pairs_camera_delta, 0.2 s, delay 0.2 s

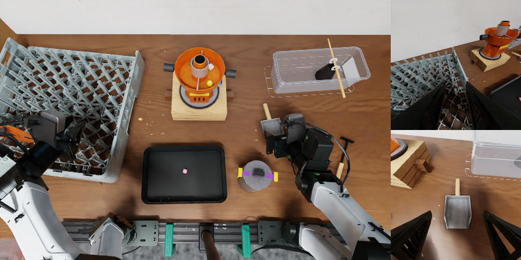R 276 5 760, -15 -52 84, 98 -18 6, 89. L -308 -20 600, 34 -67 66, 92 39 -7, 34. Camera 789, 0 -33 -94

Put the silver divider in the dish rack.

R: position x=+0 y=+0 z=+0 rotation rx=+0.0 ry=-0.1 rz=+0.1 grip=+1 | L: position x=+47 y=-21 z=+0 rotation rx=-3.7 ry=+0.8 rz=+0.2 grip=+1
